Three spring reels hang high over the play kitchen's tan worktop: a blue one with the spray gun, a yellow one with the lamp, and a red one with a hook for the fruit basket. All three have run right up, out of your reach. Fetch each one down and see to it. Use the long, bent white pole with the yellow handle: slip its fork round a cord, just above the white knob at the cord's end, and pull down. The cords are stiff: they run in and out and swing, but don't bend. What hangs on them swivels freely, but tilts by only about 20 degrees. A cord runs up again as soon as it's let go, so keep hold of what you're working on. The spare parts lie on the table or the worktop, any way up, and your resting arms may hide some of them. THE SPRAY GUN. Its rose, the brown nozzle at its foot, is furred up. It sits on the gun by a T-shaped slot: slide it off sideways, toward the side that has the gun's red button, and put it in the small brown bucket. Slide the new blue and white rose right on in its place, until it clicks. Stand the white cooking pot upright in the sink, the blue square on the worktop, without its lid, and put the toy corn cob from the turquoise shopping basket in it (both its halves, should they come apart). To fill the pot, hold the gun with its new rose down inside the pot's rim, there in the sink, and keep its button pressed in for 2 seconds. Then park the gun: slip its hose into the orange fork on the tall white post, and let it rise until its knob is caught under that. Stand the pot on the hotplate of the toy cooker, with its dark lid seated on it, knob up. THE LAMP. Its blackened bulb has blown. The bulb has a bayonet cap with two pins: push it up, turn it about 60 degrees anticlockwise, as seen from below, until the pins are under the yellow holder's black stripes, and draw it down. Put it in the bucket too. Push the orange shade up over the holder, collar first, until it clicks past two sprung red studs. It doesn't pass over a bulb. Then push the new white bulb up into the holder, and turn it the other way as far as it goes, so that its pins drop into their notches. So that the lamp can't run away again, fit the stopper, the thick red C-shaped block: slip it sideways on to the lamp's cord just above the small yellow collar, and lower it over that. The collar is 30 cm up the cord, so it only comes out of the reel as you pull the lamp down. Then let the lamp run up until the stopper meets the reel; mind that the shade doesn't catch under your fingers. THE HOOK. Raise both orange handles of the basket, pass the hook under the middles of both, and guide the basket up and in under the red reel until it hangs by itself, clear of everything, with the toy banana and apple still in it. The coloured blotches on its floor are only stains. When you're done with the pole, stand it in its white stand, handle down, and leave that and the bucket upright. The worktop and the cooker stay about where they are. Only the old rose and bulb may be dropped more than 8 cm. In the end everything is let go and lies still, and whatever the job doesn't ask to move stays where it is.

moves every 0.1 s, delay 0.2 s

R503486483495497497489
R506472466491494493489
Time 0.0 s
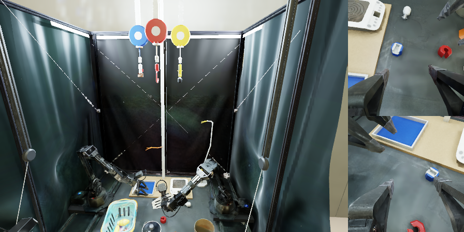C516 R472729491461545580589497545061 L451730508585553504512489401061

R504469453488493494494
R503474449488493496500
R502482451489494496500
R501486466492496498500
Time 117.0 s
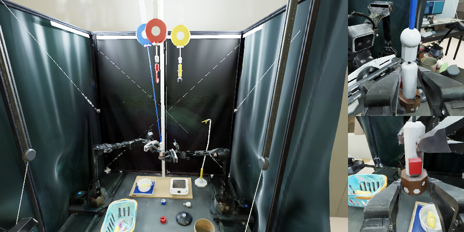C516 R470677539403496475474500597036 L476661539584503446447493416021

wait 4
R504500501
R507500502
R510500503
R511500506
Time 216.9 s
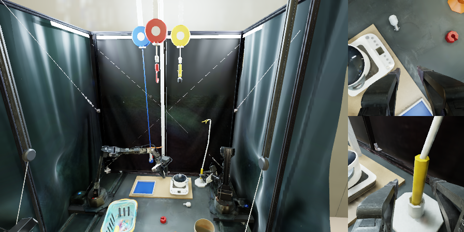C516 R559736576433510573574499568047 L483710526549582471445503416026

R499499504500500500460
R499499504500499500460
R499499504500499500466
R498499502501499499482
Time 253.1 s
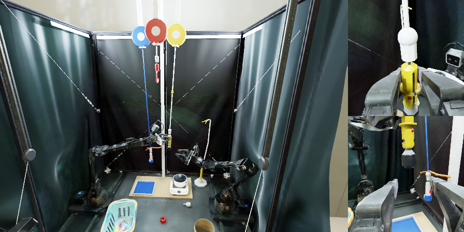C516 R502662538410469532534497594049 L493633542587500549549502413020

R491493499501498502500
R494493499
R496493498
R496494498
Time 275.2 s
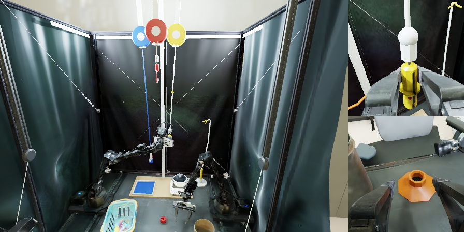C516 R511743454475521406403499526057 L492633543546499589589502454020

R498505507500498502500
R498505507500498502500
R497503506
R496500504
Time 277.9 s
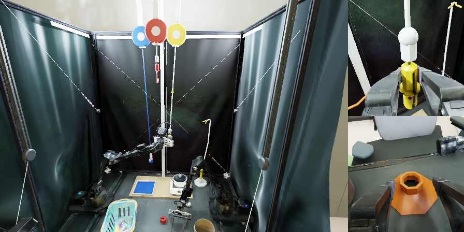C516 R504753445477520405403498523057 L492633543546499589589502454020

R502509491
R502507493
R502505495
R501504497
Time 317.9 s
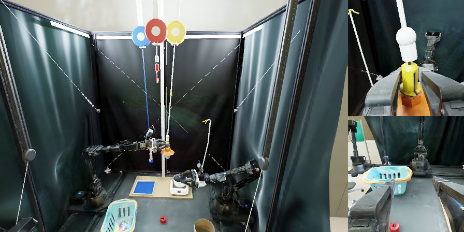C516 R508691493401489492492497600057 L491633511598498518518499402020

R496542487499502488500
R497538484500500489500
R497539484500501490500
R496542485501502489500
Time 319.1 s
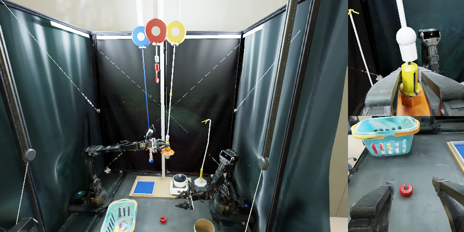C516 R500726479402520499499499600057 L491633511598498518518499402020

R496529490501499493500
R497524494501499494500
R498523497501500494500
R498523498501500494500
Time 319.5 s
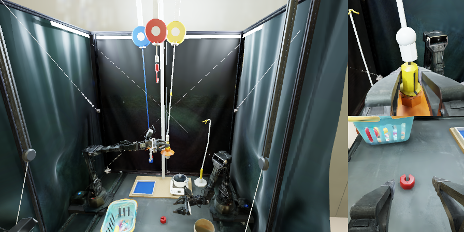C516 R497737477404528502501498600057 L491633511598498518518499402020

R499520498501499495500
R499516500501500496500
R500514500501500497500
R501512500500500497500
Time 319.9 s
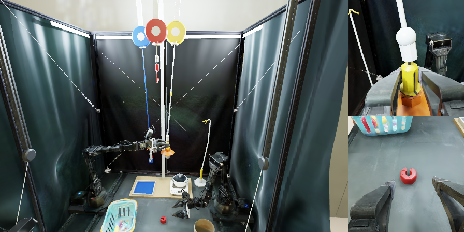C516 R495743476406534502501497600057 L491633511598498518518499402020

R501512501
R500511501501500497500
R501511501501500497500
R502508500
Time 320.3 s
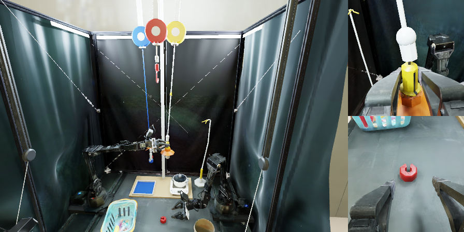C516 R495747476407536503502497600057 L491633511598498518518499402020

R503506500
R503504501
R504504501
R504504501
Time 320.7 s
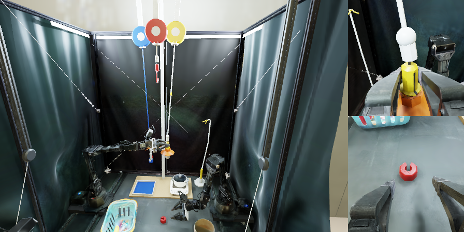C516 R494748476407537503502497600057 L491633511598498518518499402020

R504504500
R503503501
R503502501
R503502501
R502501501
R502501501
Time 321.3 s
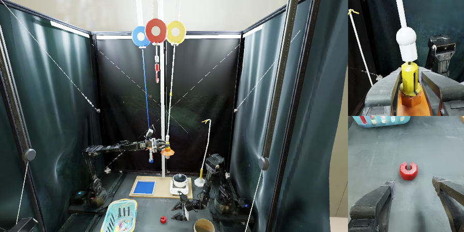C516 R494748476407537503502496600057 L491633511598498518518499402020

hold
hold
hold
hold
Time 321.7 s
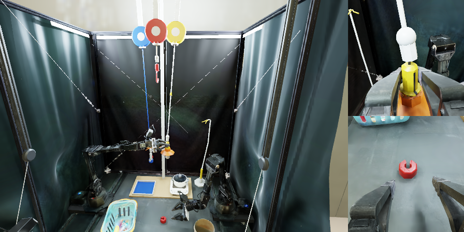C516 R495749476408538503502496600057 L491633511598498518518499402020

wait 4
R487506495499501501500
R476511493498503501500
R475511493498504501500
R477512496499503501500
R481514498
R483513499
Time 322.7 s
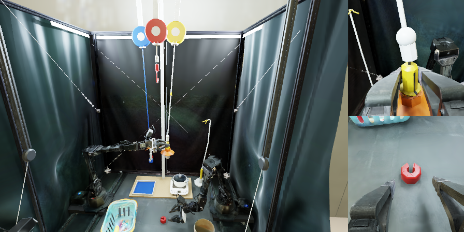C516 R489752475408538505504498600057 L491633511598498518518499402020

R485510499
R488509498
R489506498
R490505498
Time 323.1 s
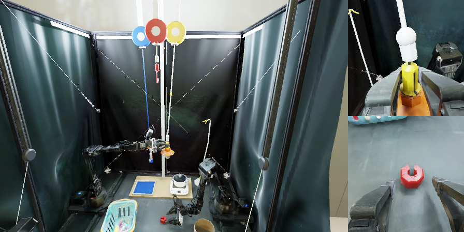C516 R485757475408538506506498600057 L491633511598498518518499402020

R490505499
R491505499
R491505499
R493503499
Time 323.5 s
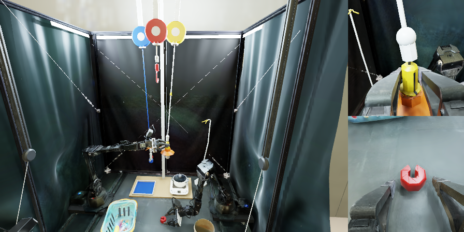C516 R482759475408538506505498600057 L491633511598498518518499402020

R495501498
R496499499500500501460
R496499499500500501460
R496499499500500501460
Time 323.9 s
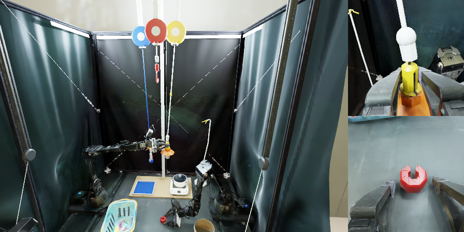C516 R481761475408538506505498600050 L491633511598498518518499402020

R496499498500500501461
R497499499500500501461
R499499499500500501460
hold
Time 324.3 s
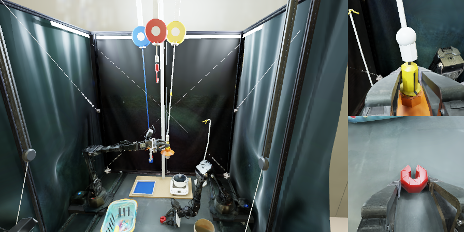C516 R481761475408538506505498600040 L491633511598498518518499402020

hold
hold
hold
hold
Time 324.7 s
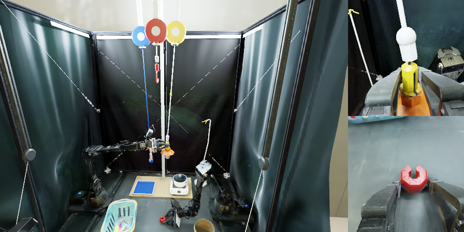C516 R480761475407537506506498600040 L491633511598498518518499402020

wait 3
R500487501
R500475500
R500464500
R501462501
R498465510499503498490
R493467519498506497490
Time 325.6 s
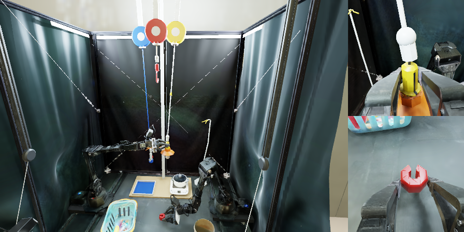C516 R479752475407537506506498600040 L491633511598498518518499402020

R490468526498508496490
R490476519498506498490
R490476520496506498490
R489476525495506497490
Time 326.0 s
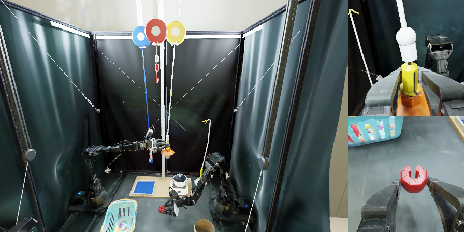C516 R478742481409541512512498599040 L491633511598498518518499402020

R486470532494507497490
R489478524495506498490
R491476521495504499490
R491473523494504499490
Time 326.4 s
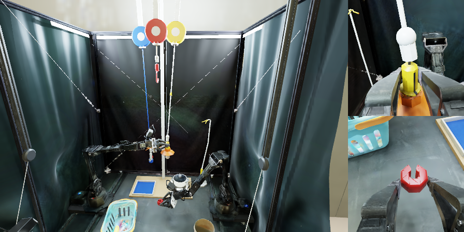C516 R475736490412545516520503598040 L491633511598498518518499402020

R490467531492505499490
R493475523494504500490
R495473521495502500490
R495469521495501500490
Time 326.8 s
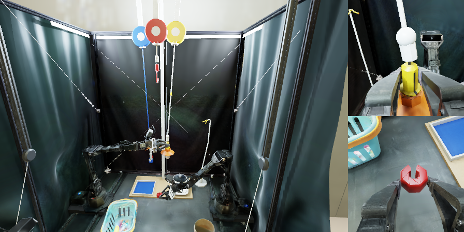C516 R473729499415549518525510596040 L491633511598498518518499402020

R494463528493502501490
R496472522495502501490
R498471521496501502490
R499467520496500502490
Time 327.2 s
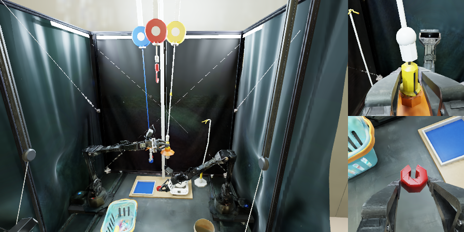C516 R473721507416551517528516595040 L491633511598498518518499402020

R500460526495501503490
R499470520496501503490
R502469519496500504490
R504465518496499504490
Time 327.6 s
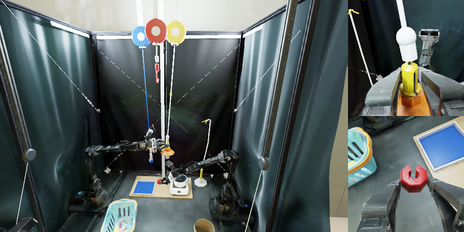C516 R473712514416551515530520593040 L491633511598498518518499402020

R505458524495500505490
R503468518497500504490
R505467515498499504490
R508464515498499504490
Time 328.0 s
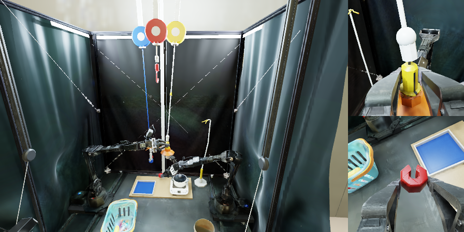C516 R475703521414550513529525592040 L491633511598498518518499402020

R511457519498499504490
R508468515499499503490
R510468514500499503490
R512465513500498504490
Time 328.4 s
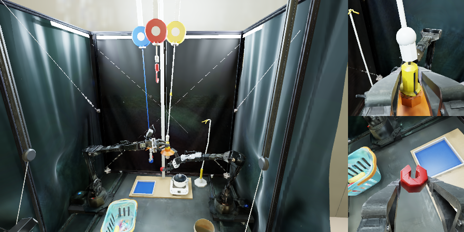C516 R479693526413547511528529592040 L491633511598498518518499402020

R516458516501498505490
R511468512501499503490
R513468509501498503490
R516465508502497503490
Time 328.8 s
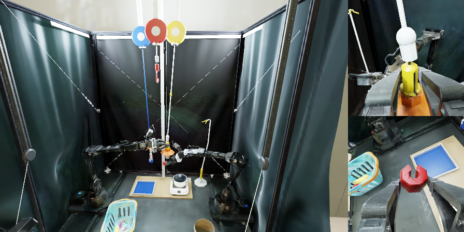C516 R483683531411545510526530592040 L491633511598498518518499402020

R521459512502498504490
R515469509502499503490
R516470506502498503490
R519467504503497502490
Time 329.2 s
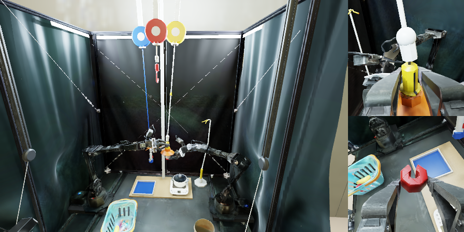C516 R489674534410543509524529593040 L491633511598498518518499402020

R525461506504497502490
R518471504503498502490
R519472501504498501490
R522470498505497501490
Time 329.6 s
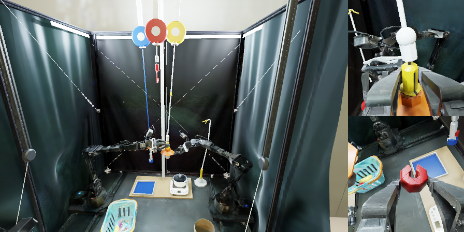C516 R496664536410542509521527594040 L491633511598498518518499402020

R528464499506497501490
R520474500504498500490
R520474496505498499490
R523473493506498498490
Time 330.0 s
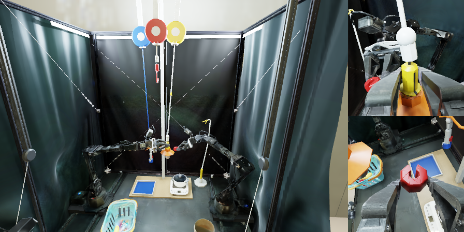C516 R504655536410542509519522596040 L491633511598498518518499402020

R530469493507498497490
R521478495505499498490
R508480492505499498490 L503514499501502502490
R498478488506499497490 L506529495500505504490
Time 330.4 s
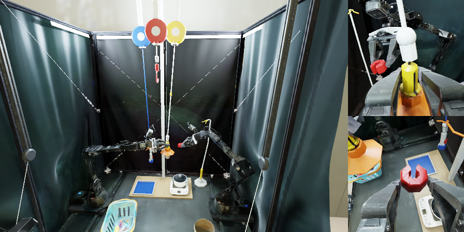C516 R512647534411544510518514597040 L491633511598498518518499402020

R493474483508498497490 L508540495500506505490
R493482487506498498490 L506529499500504504490
R495492495503498498490 L506529497500505504490
R497498501 L508536492499507506490
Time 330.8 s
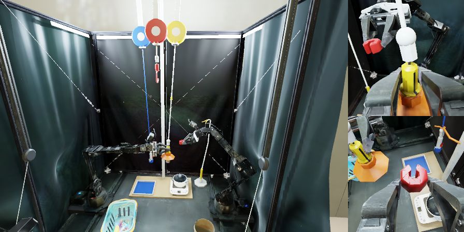C516 R513640530412546514518506598040 L492641508599501512512500401020

R497500501 L509543488499509507490
R498500501 L508534493499506505490
R498500500 L507534492498506504490
R498500500 L508537489498508504490
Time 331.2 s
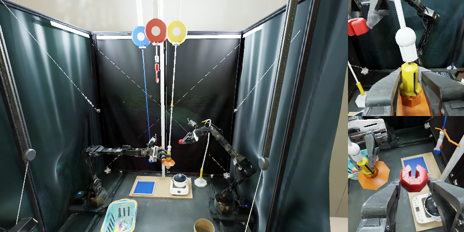C516 R513638529413547514518503598040 L493651504600506502502500400020

L508543487498509504490
L506534492498506503490
L506532495498505502490
L504525499498502500490
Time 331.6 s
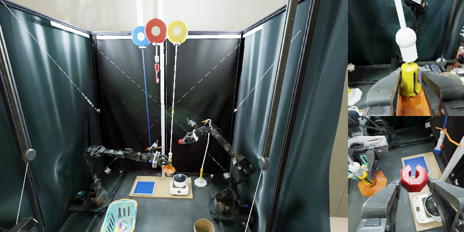C516 R512639530413547514518504598040 L495662499599510492492498400020

L505531498496503498490
L506537496493504498490
L507541506493500496490
L506543516495495495490
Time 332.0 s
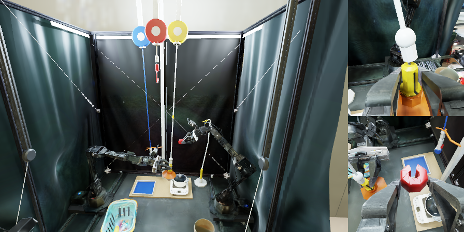C516 R512638529413547514518504598040 L496670496599508486486497401020

L505539522495492494490
L502538527496489496490
L499536532498487497490
L497537535499486497490
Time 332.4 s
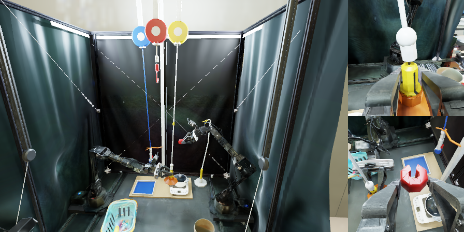C516 R512638529413547514518504598040 L498682499599500489489493401020

L498528527500489498490
L496528527501489500490
L494532528502488501490
L492536533502487501490
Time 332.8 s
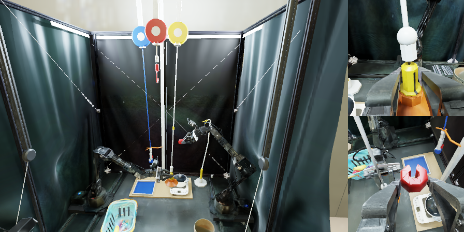C516 R512638529413547514518504598040 L498692507600496502502493400020

L493528526501490501490
L492529526502490501490
L490534526503489502490
L488537527504489503490
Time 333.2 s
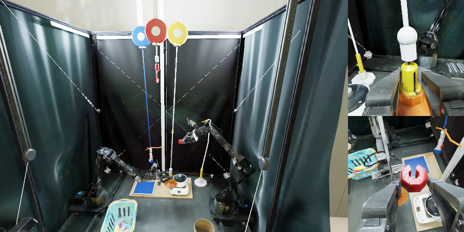C516 R512638529413547514518504598040 L496701515599495514514495401020

L489530523502491503490
L491527518502494502490
L492526514501495502490
L492525512501496502490
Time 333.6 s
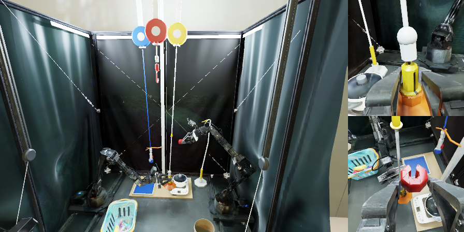C516 R512638529413547514518504598040 L494710521597495523523498403020

L492523510501497502490
L493520510501498502490
L494517510500498502490
L494515510
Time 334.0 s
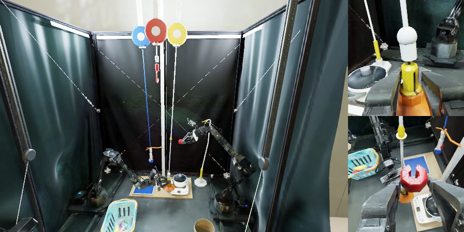C516 R512638529413547514518504598040 L492716523596495526526499403020

L494514508500498501490
L494513508
L494514508500497502490
L495512507500498502490
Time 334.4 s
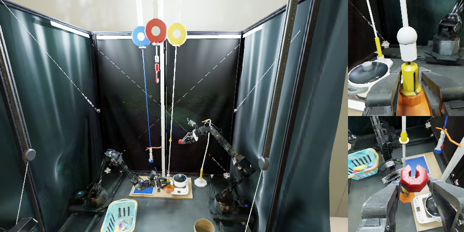C516 R512638529413547514518504598040 L492719524596496527527500404020

L496508506
L497507506
L497506507
L496506506
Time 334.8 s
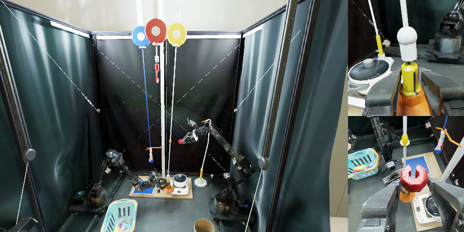C516 R512638529413547514518504598040 L491721525596496527527500404020

L497504506
L497505505
L498503502
L499502502
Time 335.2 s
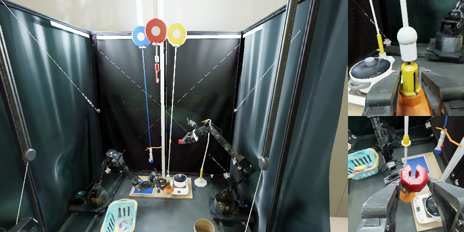C516 R512638529413547514518504598040 L491722526596496528528500404020

hold
hold
hold
hold
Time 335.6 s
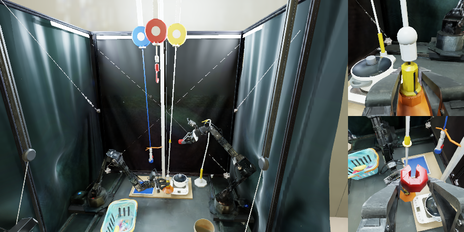C516 R512638529413547514518504598040 L490722526596497529529500404020

hold
R486491500500500503490
R472483501500500506490
R465480501500500507490
R467482502501500507490
R475486503501501505490
R480492503
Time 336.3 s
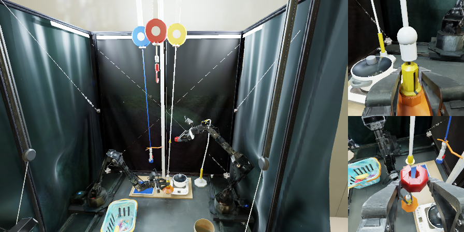C516 R503633530410541514517505598040 L490723526596497529529500404020

R482495503
R488498502
R489499502
R490499502
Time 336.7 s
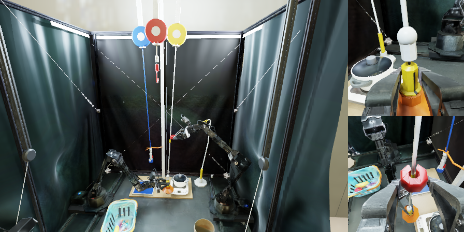C516 R496630531409538515518505598040 L490723527596497529529500404020

R490498501
R493499500
R493499501
R493499501
